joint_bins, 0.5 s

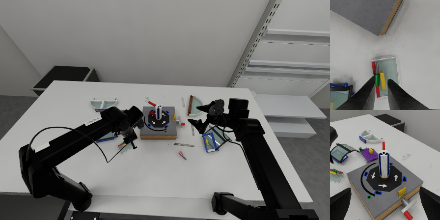R joints 2 75 73 -38 -50 -30, 328 -177 254, 52 76 -39, 83 -56 -1, 87. L joints -38 90 80 -67 -11 25, 278 133 114, 26 1 -97, -83 -50 -23, 16. Camera -59 -33 739, 64 -1 -77, 2 -100 3

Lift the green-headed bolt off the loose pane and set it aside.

128 129 129 127 128 127 254 118 135 117 134 104 128 45
